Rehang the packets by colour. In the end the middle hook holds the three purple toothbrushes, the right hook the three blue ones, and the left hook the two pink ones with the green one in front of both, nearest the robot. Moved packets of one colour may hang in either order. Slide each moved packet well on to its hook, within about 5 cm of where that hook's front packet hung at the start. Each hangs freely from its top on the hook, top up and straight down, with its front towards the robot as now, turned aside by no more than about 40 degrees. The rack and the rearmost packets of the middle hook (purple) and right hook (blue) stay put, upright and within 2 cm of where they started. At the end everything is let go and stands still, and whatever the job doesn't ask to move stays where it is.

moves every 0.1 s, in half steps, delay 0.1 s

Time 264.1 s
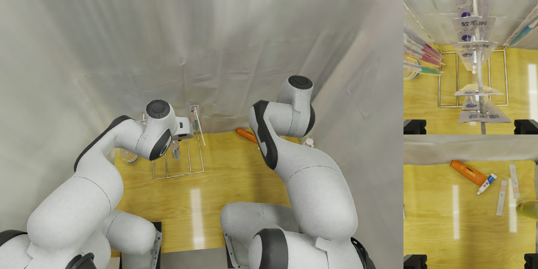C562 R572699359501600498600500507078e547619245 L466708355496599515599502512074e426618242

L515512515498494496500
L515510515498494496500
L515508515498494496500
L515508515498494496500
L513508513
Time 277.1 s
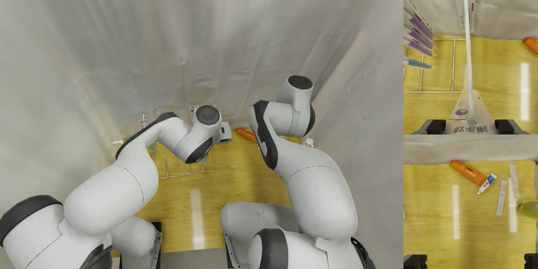C562 R572699359501600498600500507078e547619245 L503707348497599514599501515041e434615253

L501502520
L501502520
L501502520
L505502518
L507504514
L509506509
L506506504
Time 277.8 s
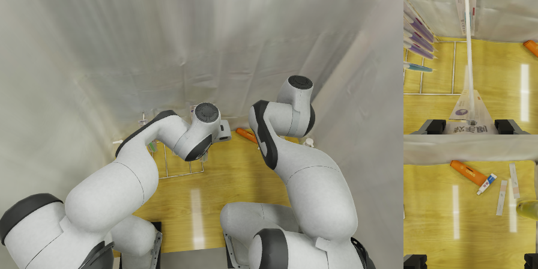C562 R572699359501600498600500507078e547619245 L503706350497599514599500515041e435614255

L504504502
hold
L498496498
L498496496
L498496496
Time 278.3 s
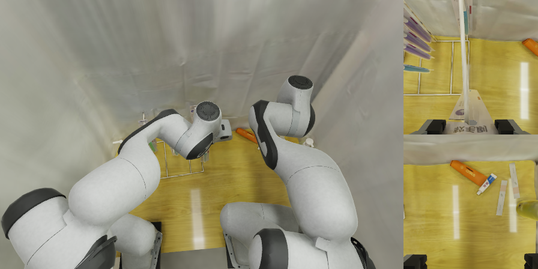C562 R572699359501600498600500507078e547619245 L503707351498599513599500515041e435614256

L496496496
L496496496
L496496496
L496496496
L496496496
L496496496
L498496496
L498498496
L498498496
L498500496
L498502496
L498504496
L498504496
L498504496
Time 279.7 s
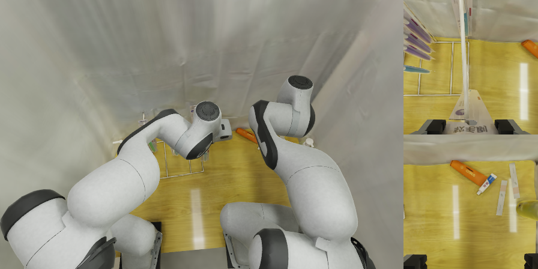C562 R571699359501600498600500507078e547619245 L503707351498599514599500515041e435614256

L498502496
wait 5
L503502508
L505504516
L502506528
L501506542
L498508556
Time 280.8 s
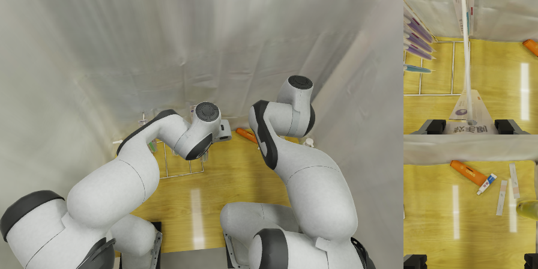C562 R571699359501600498600500507078e547619245 L502707351497599514599501515041e435614256

L499510566
L503512574
L503516578
L505518580
L505518580
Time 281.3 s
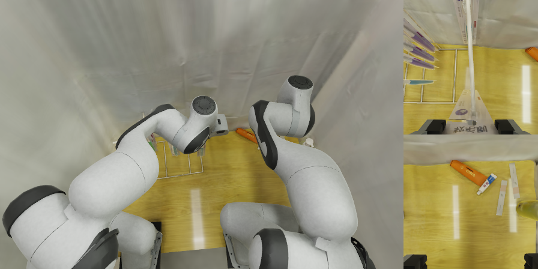C562 R571699359501600498600500507078e547619245 L499706359497599515599501515041e436614260

L505518580
L507516578
L507516578
L507514578
L505514580
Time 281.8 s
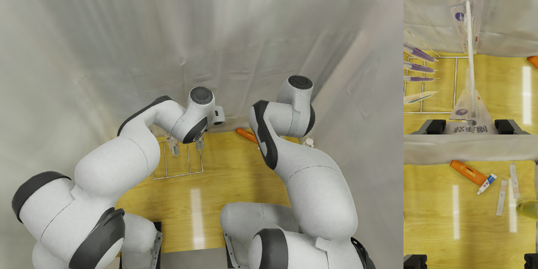C562 R571699359501600498600500507078e547619245 L498707368496599514599501515041e438613267

L505514580
L503516580
L503516580
L506518566
L506518562
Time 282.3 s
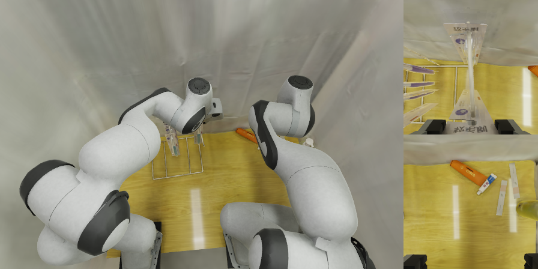C562 R571699359501600498600500507078e547619245 L496707376497599514599501515041e439613274

L506518558
L506516556
L504514554
L504516552
L503516550
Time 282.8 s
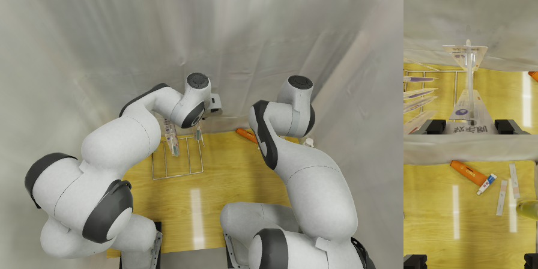C562 R571699359501600498600500507078e547619245 L495707381497599514599501515041e440614278

L499516546
L497516542
L497516538
L500516534
L502516532
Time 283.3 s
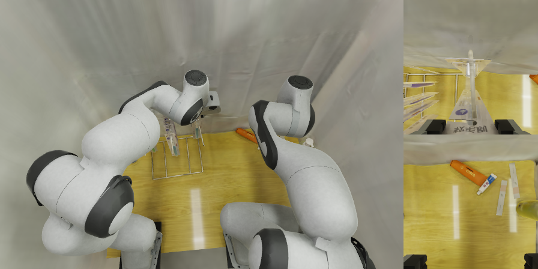C562 R571699359501600498600500507078e547619245 L494707383497599514599501515041e440614280

L504516532
L504516532
L504516528
L505514522
L507510512
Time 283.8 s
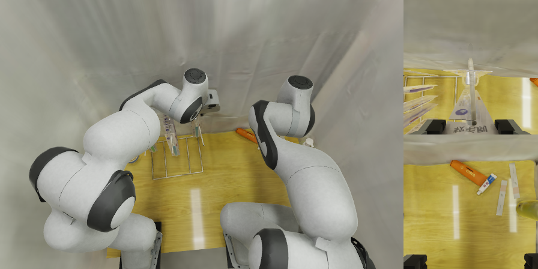C562 R571699359501600498600500507078e547619245 L494709387497599513599501515041e440614282

L506502502
L504496496
L499496492
L499496492
L499496492
L499496492
L499496492
L499496492
L499496492
L499496492
L499496492
L499498492
L498498494
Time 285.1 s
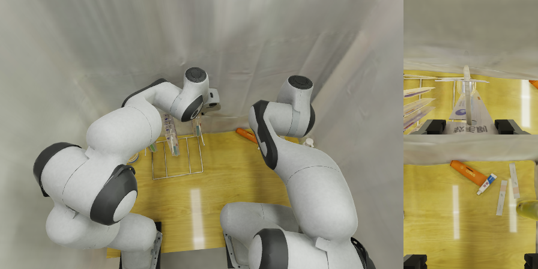C562 R571699359501600498600500507078e547619245 L495709387498599513599500514041e440615284

L498500494
L498500498
L496502500
hold
hold
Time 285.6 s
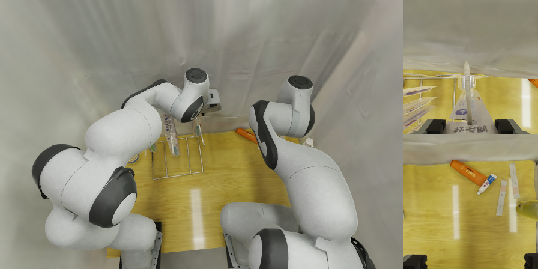C562 R571699359501600498600500507078e547619245 L495709387498599514599500514041e440615284

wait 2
L498500502500498500533
L498500502500498500533
L503484508498498498523
L507470514
L506444504494500498500
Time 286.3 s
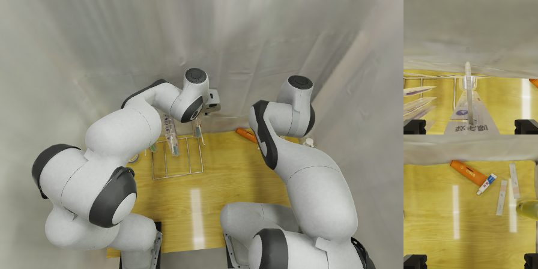C562 R571699359501600498600500507078e547619245 L494708387498599514599500514074e440614283

L505422492492500499500
L488430469490502497500
L470446448492504497500
L451470435492504497500
L437488426494504496500
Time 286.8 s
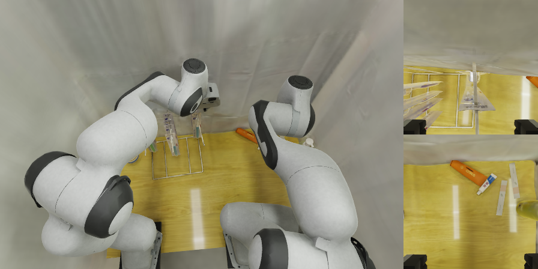C562 R571699359501600498600500507078e547619245 L491698383497599510599501516074e439614276

L435500424494504496500
L431502425496504496500
L429500423496504496500
L427498423496504496500
L448496439496504496500
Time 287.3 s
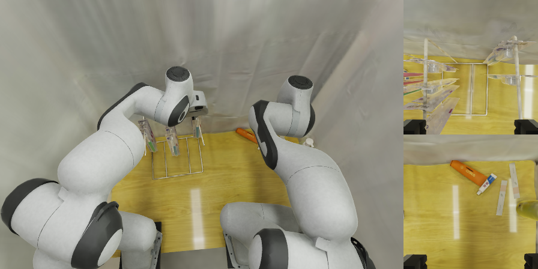C562 R571699359501600498600500507078e547619245 L478698372497600507599502516074e435613263

L450496441496506494500
L450500443496506494500
L463500456496506494500
L469514462498504494500
L478524467498504494500
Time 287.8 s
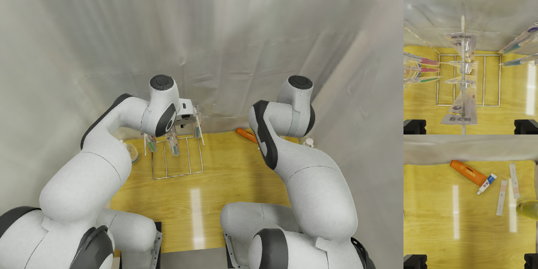C562 R571699359501600498600500507078e547619245 L468699364497600506599502516074e432615252

L488522475500504494500
L495528486500506494500
L500528494502506494500
L504530500502506494500
L506522502502504494500
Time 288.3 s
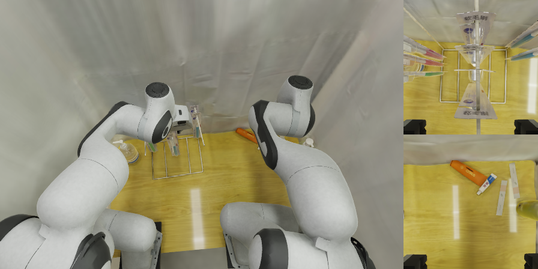C562 R571699359501600498600500507078e547619245 L465704360496600505599503516074e431615250

L508520503502504494500
L509518507500504494500
L511518509500504494500
L511520511500504494500
L513522513500504494500
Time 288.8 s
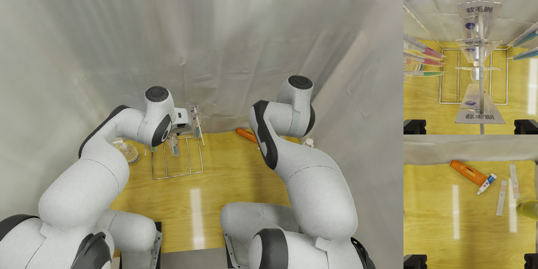C562 R571699359501600498600500507078e547619245 L465706360497600506599502516074e431615250

L513522515500504494500
L515522517498504494500
L515518517498504494500
L515514517498504496500
L515512515498504496500
